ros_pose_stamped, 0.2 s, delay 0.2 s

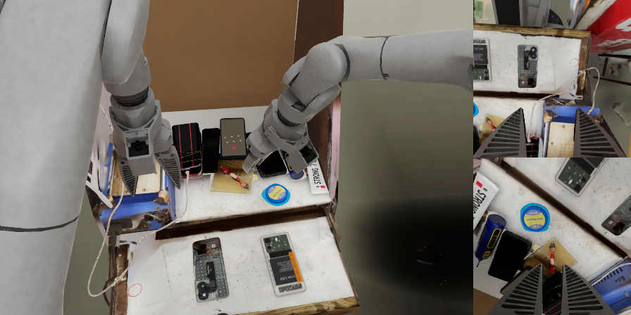R 612 -8 165, 32 27 -91, -66 75 0, 29. L 489 201 252, 5 1 -100, -14 99 0, 81. Camera -64 49 906, 69 -2 -73, -5 -100 -2
right_pose: {position: {x: 0.6118, y: -0.0080, z: 0.1648}, orientation: {x: -0.344, y: 0.914, z: 0.073, w: 0.202}}
right_gripper: {position: 0.0292}
left_pose: {position: {x: 0.4889, y: 0.2006, z: 0.2520}, orientation: {x: -0.070, y: 0.997, z: 0.003, w: 0.024}}
left_gripper: {position: 0.0810}

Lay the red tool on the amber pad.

finished: true
